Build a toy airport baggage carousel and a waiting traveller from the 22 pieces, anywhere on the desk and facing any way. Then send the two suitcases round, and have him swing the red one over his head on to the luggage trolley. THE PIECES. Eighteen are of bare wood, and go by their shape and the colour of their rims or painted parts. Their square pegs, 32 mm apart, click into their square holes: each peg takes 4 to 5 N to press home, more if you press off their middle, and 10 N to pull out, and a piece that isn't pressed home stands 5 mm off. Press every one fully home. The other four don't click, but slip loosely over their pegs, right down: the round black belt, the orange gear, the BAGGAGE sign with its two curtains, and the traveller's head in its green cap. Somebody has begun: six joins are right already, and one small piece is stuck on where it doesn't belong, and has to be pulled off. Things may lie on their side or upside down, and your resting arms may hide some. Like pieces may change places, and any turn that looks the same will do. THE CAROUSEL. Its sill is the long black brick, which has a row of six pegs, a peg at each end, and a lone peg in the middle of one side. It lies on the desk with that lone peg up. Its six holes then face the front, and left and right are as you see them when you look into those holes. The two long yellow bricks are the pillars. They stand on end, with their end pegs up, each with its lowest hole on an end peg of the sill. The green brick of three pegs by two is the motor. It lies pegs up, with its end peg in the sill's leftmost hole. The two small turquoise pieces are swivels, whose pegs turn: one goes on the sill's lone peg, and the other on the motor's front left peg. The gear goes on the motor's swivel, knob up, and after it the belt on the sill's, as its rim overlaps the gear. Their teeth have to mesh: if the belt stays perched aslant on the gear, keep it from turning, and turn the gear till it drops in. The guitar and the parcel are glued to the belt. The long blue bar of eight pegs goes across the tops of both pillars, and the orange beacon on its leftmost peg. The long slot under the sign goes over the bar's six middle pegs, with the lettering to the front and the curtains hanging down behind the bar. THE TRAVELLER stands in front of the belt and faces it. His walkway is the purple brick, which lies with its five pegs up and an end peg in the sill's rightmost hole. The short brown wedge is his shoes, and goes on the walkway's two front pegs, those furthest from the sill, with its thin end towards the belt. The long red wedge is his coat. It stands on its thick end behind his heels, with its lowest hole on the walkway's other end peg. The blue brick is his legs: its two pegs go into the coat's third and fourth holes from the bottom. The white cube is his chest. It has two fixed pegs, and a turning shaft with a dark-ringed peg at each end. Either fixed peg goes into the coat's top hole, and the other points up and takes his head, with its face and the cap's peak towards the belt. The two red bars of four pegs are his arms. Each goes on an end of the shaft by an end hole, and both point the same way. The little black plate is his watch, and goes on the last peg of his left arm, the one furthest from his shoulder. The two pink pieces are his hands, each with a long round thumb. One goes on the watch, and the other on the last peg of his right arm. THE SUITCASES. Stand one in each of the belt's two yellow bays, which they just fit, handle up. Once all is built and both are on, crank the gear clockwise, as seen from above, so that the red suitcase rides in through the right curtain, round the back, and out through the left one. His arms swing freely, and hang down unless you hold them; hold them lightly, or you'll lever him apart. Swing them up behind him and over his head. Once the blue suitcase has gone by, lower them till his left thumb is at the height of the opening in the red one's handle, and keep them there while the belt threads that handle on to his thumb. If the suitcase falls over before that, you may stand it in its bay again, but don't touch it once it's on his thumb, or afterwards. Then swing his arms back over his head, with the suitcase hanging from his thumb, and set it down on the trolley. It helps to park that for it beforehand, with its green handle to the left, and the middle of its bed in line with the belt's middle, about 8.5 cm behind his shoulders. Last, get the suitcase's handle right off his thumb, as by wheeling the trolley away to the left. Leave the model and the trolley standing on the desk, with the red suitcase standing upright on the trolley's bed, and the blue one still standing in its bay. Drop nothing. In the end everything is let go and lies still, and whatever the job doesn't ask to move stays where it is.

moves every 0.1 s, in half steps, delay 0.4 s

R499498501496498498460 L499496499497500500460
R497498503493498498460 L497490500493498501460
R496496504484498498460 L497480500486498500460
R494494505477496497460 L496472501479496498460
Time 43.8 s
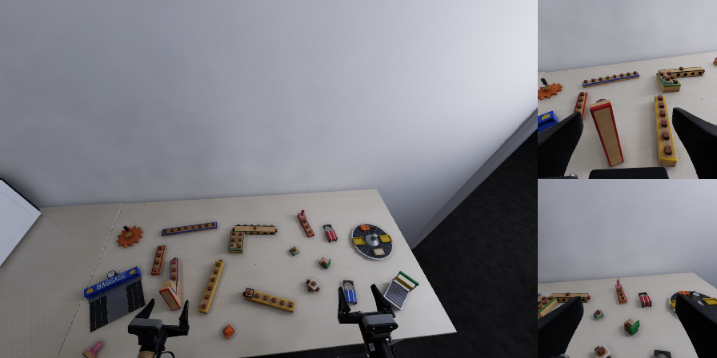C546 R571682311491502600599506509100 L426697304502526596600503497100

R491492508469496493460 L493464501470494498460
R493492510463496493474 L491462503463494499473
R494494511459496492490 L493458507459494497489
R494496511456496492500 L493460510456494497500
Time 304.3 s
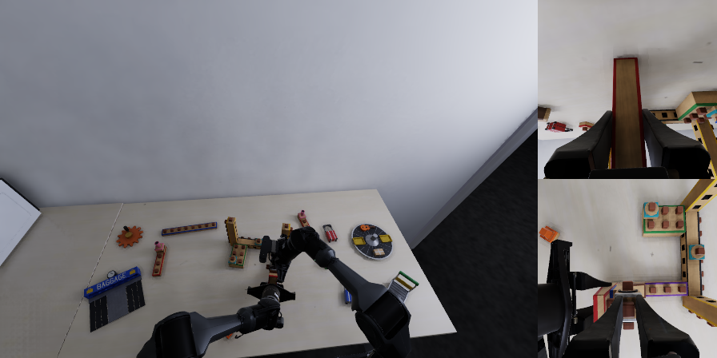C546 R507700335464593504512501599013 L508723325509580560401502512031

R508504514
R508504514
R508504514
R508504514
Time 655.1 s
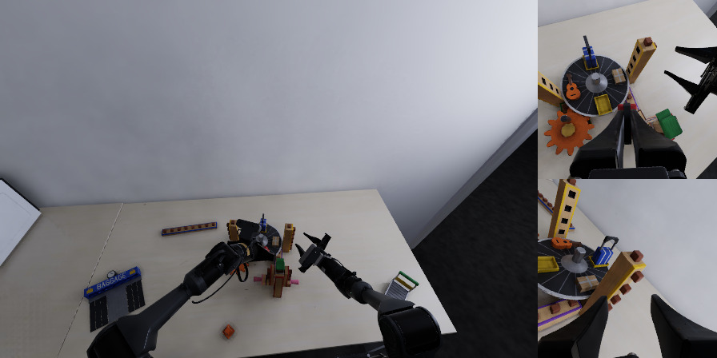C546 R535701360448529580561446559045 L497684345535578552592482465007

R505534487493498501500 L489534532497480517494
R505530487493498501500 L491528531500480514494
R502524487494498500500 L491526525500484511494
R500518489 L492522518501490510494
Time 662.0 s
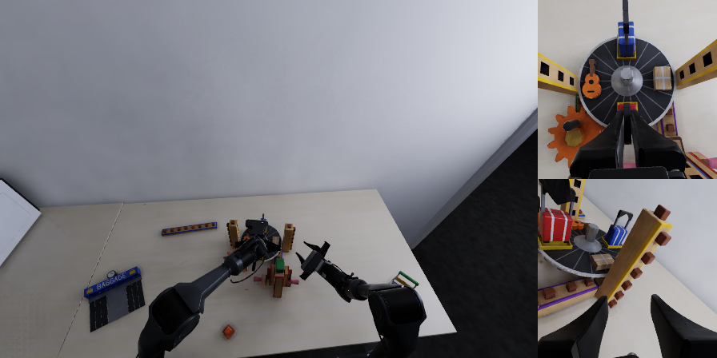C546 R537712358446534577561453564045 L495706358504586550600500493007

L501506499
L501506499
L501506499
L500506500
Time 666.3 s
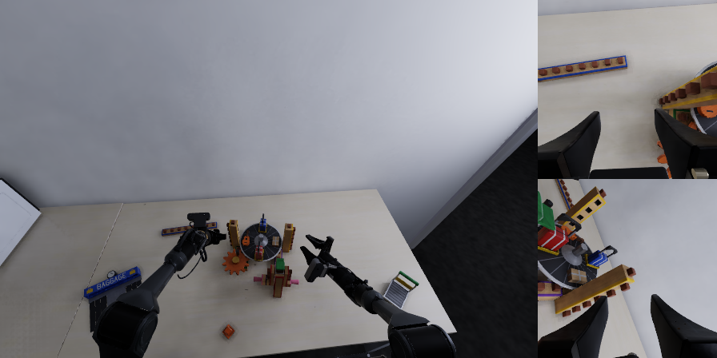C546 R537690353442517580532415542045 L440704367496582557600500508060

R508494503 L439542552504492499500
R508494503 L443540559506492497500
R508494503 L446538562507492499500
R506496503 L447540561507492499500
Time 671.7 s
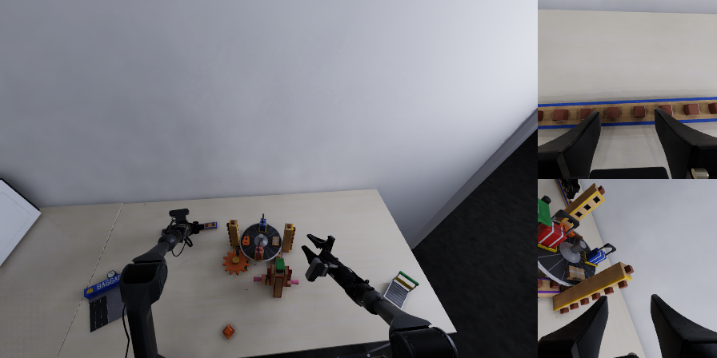C546 R538689353443518580531414541045 L411734394489579560598499518060

L497510508
L498506507
L497502506
L498498504
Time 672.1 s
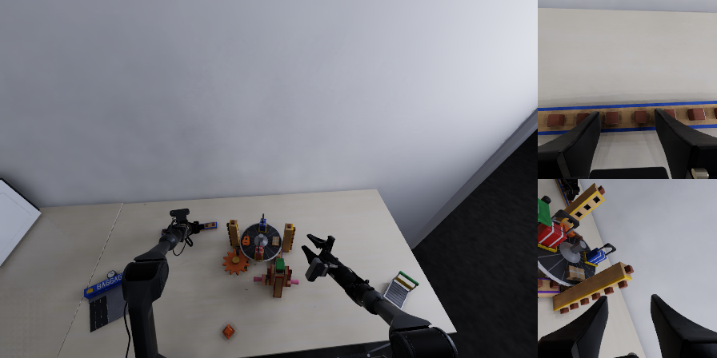C546 R538689353443518580531414541045 L411736395489579561598499518060

hold
hold
hold
L499500501501498499472
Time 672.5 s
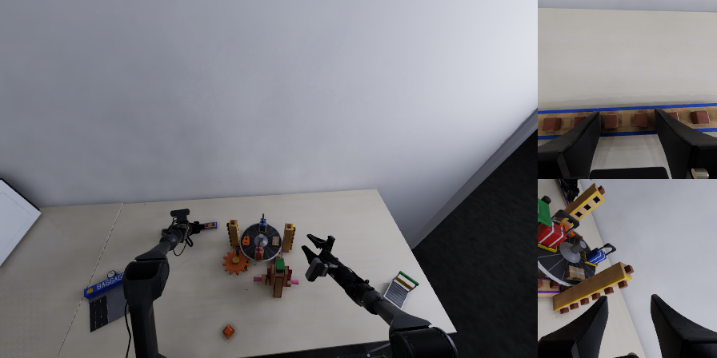C546 R538689353443518580531414541045 L411737396489578561598499518060

L499500501501498499472
L499500501500500500485
L499502499500500500488
L499500499500500500488
L499500499500500500488
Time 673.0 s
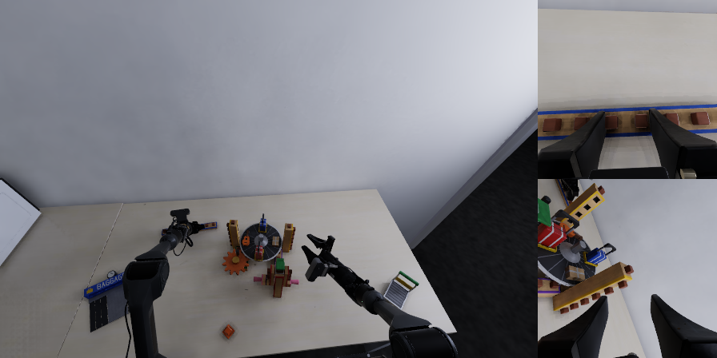C546 R538689353443518580531414541045 L411737396489578562598499519045

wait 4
L499486499
L499472499
L507446499
L516420499
L527392499500500500490
L537374498
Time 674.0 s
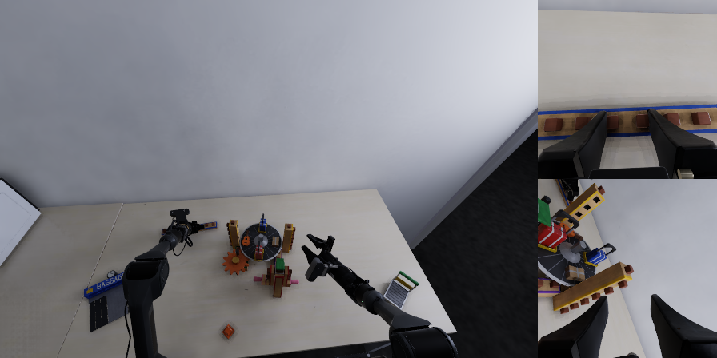C546 R538689353443518580531414541045 L410737396489578561598499518045

L548366490501502501490
L554364482
L553368472
L549370465
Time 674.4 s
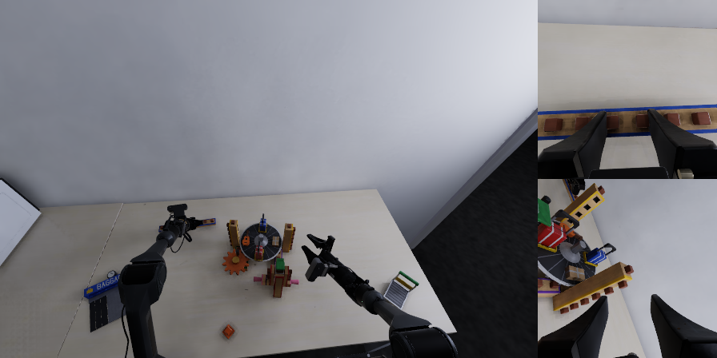C546 R538689353443518580531414541045 L411723396488579561598500520045

L555374459500502500490
L561378457
L576384456501504499490
L585392456501506499490
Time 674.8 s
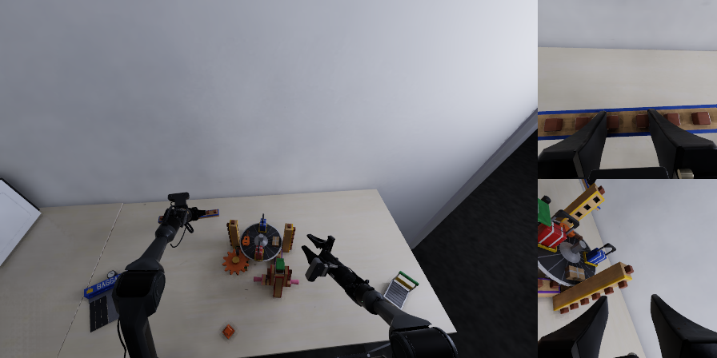C546 R538689353443518580531414541045 L418702393488578561598501519045

L587416464501506499490
L586434471500506500490
L581448476500506500490
L581462478500506500490
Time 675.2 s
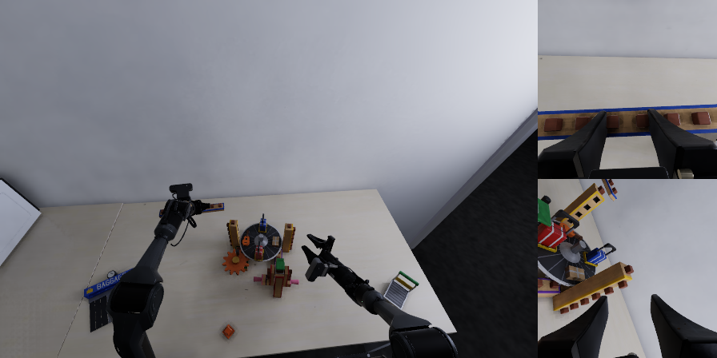C546 R538689353443518580531414541045 L429684387489578562599500517045

L585470483500508500490
L585476486500508500490
L588486488499508499490
L589496490497508500490
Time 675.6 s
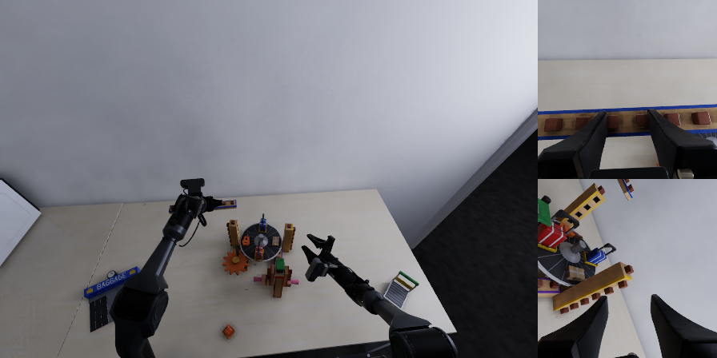C546 R538689353443518580531414541045 L443675384492578562599500513045

L589500490497508500490
L590504487499508501490
L590504484500508500490
L588504486500508500490
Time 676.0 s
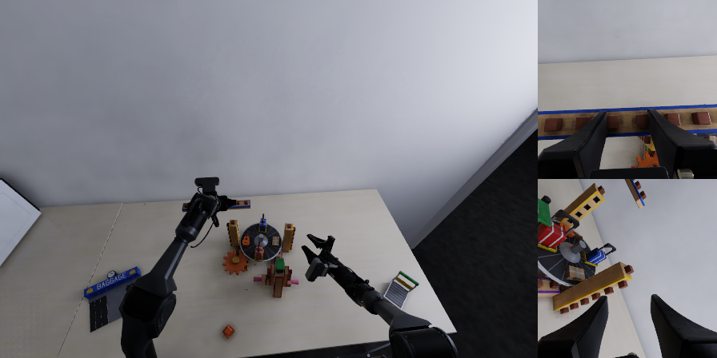C546 R538689353443518580531414541045 L457672383497578563600498507045

L588506483500508500490
L587506479500506500490
L584508476500506500490
L579508475500506500490
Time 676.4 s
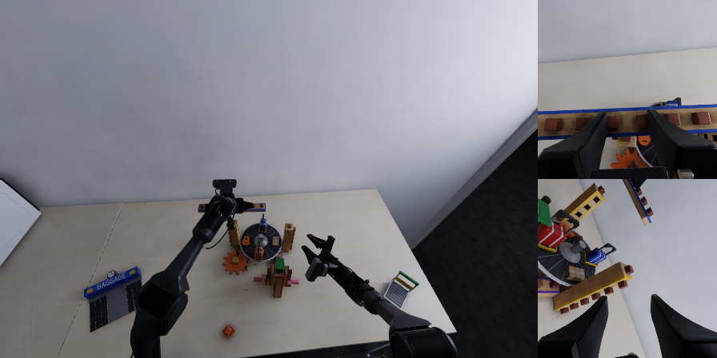C546 R538689353443518580531414541045 L472674381500578563600498502045

L567506475
L556506478499504501490
L543502481
L529508484
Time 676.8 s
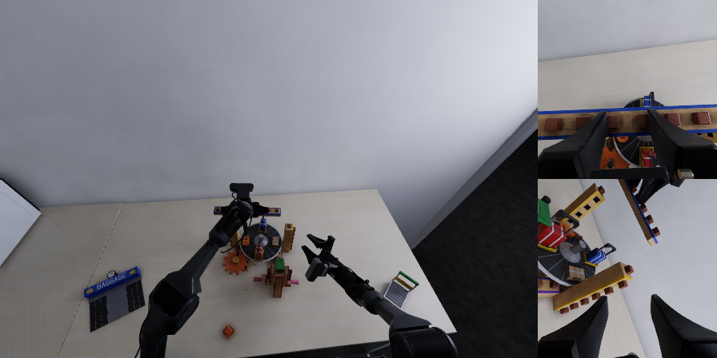C546 R538689353443518580531414541045 L486676378504578562600497497045

L522512485
L516514488501500501490
L514514489
L512508492
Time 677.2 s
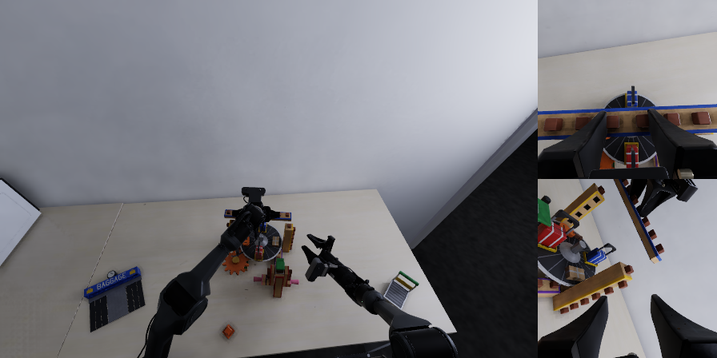C546 R538689353443518580531414541045 L494678376505579562600497495045

L509504492
L506504495
L506506495
L506500495
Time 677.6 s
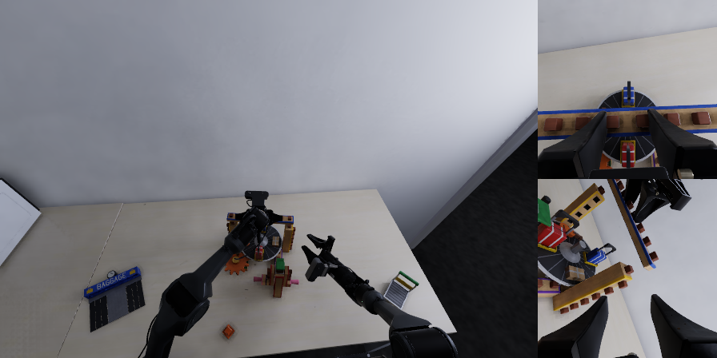C546 R538689353443518580531414541045 L496682375504579561600498495045

L504494493
L504488493
L503486494
L503486494
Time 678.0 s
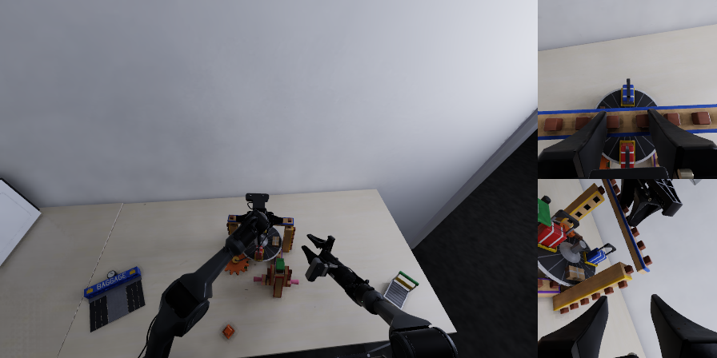C546 R538689353443518580531414541045 L496684375504579561600498496045

L503488494
L504488493
L504488493
L503488494
L506486495
L504486496
L503486494
L503486494
L503488494
L503488494
L504488496
L504488493
L503486494
L503488494
L504488496
L503486494
L504486493
L504488493
L504488493
L504488496
L504488496
L504494493
L504500493504502502490
L503498494
L504494493
L504488493
L504488493
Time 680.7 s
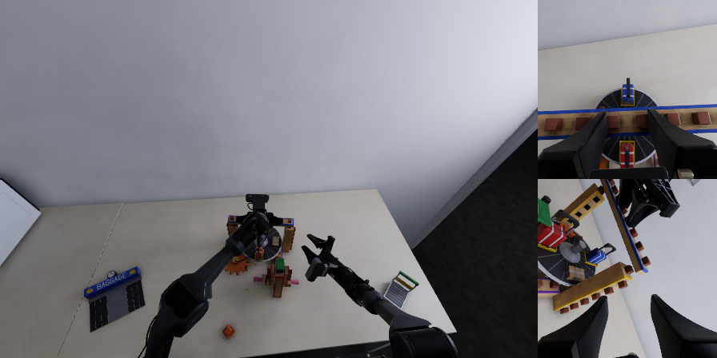C546 R538689353443518580531414541045 L496685374504579561600498496045

L504488493
L504488496
L506488495
L504488493
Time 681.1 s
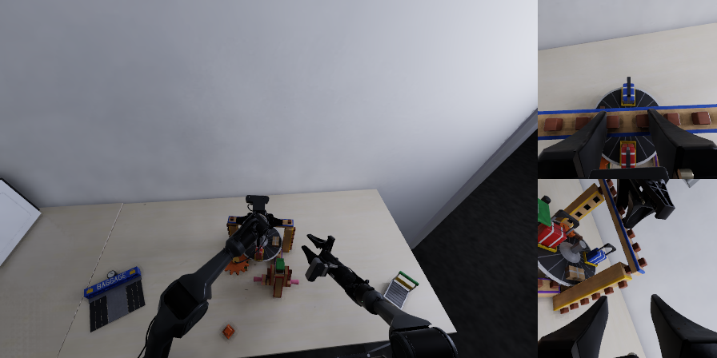C546 R538689353443518580531414541045 L496686374504579562600499495045

L503488494
L504488496
L506488495
L503488494
L503488494
L506488495
L506488495
L503488494
L503488494
L504488496
L503488494
L503488494
L503488494
L504488496
L503488494
L504490496
L504490496
L504492496
L504492496
L504494496
L504496496
L504496496
L504496496
L504496496
L503496494
L502498496
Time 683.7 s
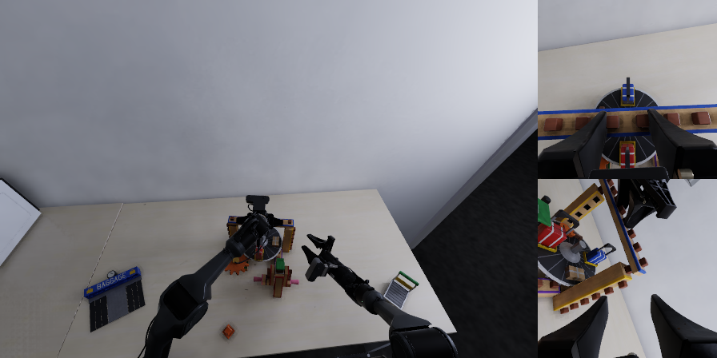C546 R538689353443518580531414541045 L496686374504578562600499495045

L503498497
L503498497
L503500497
L502500496
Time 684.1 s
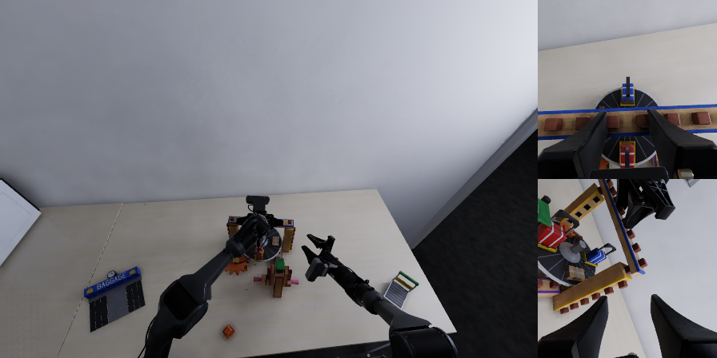C546 R538689353443518580531414541045 L496686374504578562600499495045

L502498496
L502496496
L502494496
L502494496
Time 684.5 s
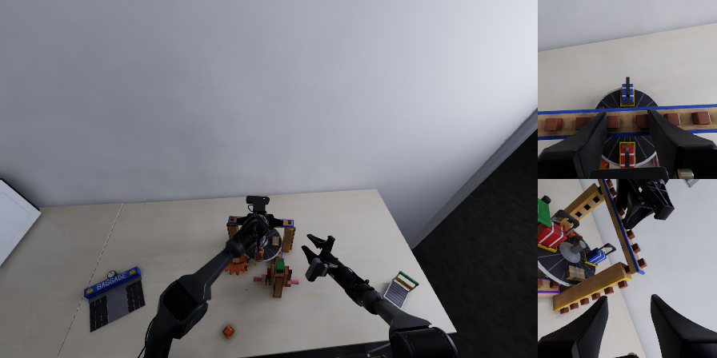C546 R538689353443518580531414541045 L496686374504578562600499495045

L502494496
L502494496
L502494496
L503496497
L503498497
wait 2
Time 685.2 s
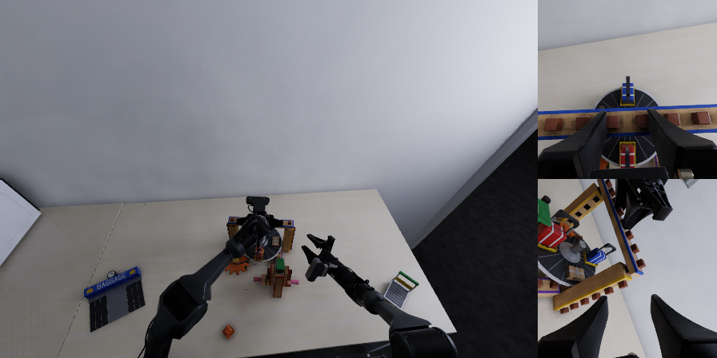C546 R538689353443518580531414541045 L496686374504578562600499495045

L501502499
L501504499
L501506499
L501508499
L501512499
L501512499
L501508499
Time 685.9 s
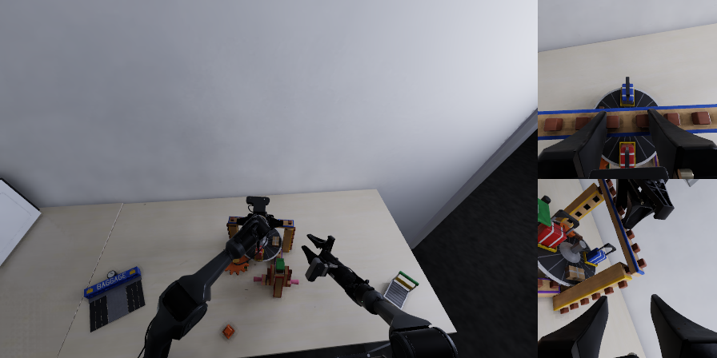C546 R538689353443518580531414541045 L496686374504578563600499495045

L501504499
L501504499
L501504499
L501504499
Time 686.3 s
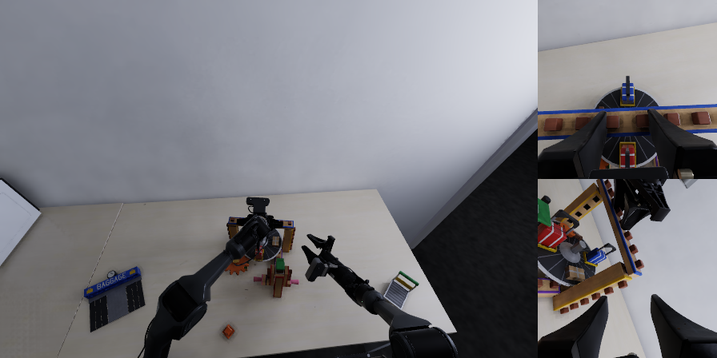C546 R538689353443518580531414541045 L496687374504578563600499495045

L501504499
L501504499
L501504499
L501504499
L501504499
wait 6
L499528493493500501490
L498552489487498504490
L493568484483498508490
L491584481477496511490
L491580481477496511490
L487592477474496513490
L487604474473496515490
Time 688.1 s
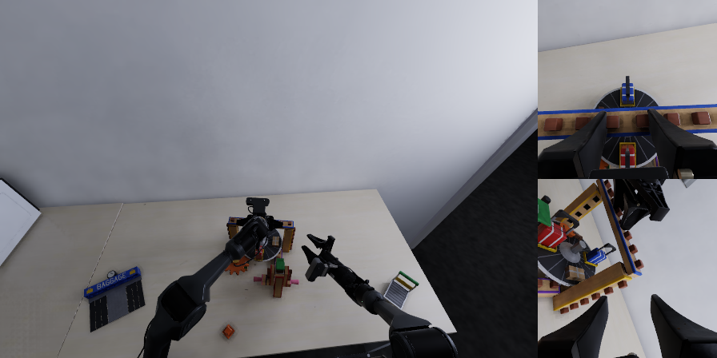C546 R538689353443518580531414541045 L496687374505577563600499494045

L485610473470494515490
L485608473470494515490
L484612471468494516490
L483612467467494517490
L481618465465494519490
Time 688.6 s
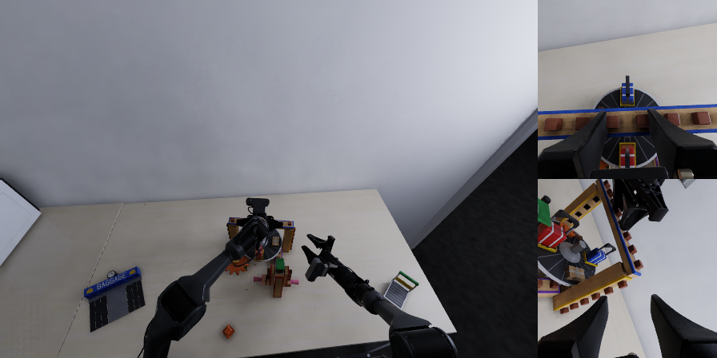C546 R538689353443518580531414541045 L496688374505577563600499494045

L480622464464494517490
L478628463463494519490
L478630463461494520490
L478628463463494519490
L478626463463494519490
L478626463463494519490
L478626463463494519490
L478626463463494519490
L478626463463494519490
L478626463463494519490
L478626463463494519490
L478626463463494519490
L485582476474496513490
L492538488487498507490
L496504498499500501490
L500470508507502496490
L498476507
L498482504
L498484504503502497515
L498484504503502497515
L498484504503502497511
L498490504
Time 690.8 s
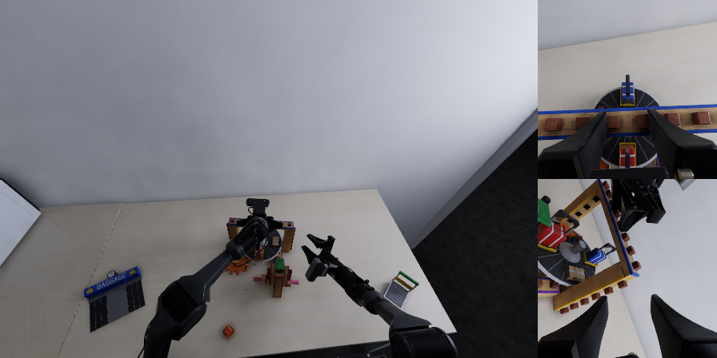C546 R538689353443518580531414541045 L496689374504577563600499494045

L497492503
L497494503
L497494503
L499484493
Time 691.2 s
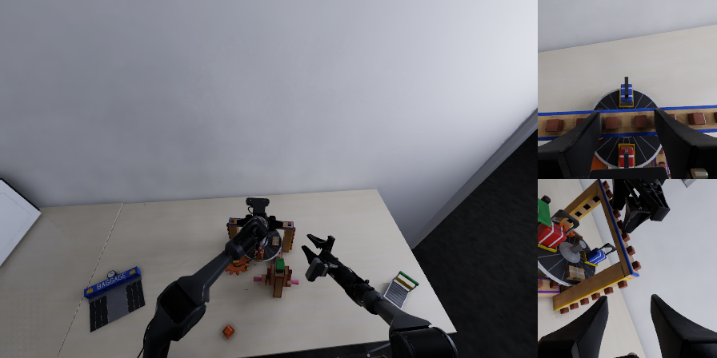C546 R538689353443518580531414541045 L497687374506577564600498494059

L499474482
L500468465496504501500
L501468449493508501500
L509488431487520501489
L515508420483532500489
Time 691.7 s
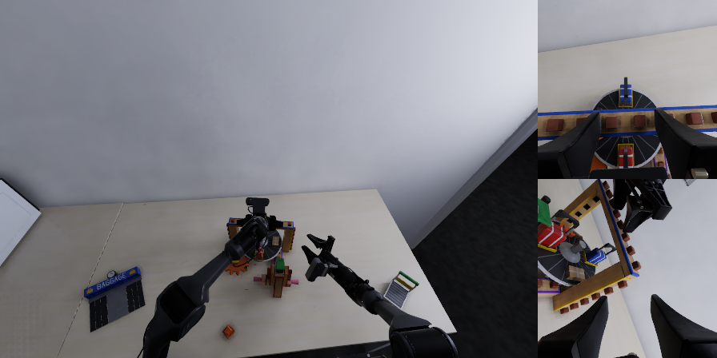C546 R538689353443518580531414541045 L497685374507576565600497494059

L517524413482538498494
L520528413482540495500
L518520434487530495500
L515516434490528493500
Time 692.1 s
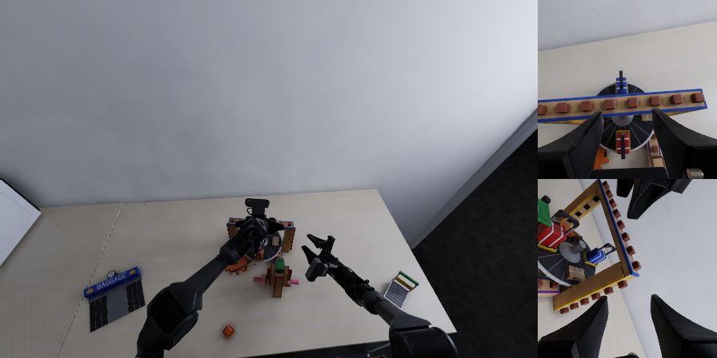C546 R538689353443518580531414541045 L498681364512579560599495486049

L512518428490530490500
L510516432492528491500
L509516428492528488500
L508518424493528487500
